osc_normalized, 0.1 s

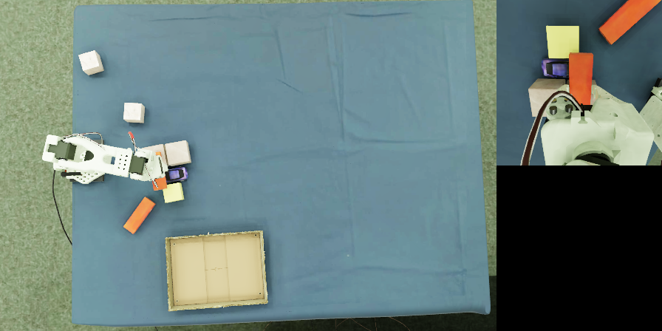R 160 -30 66, 0 0 -100, -98 -19 0, 28. Camera 343 -103 1113, 3 8 -100, 100 -2 2

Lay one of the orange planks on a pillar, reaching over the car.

[0.001, 0.002, 0.002, -0.001, -0.006, -0.001, 1.00]
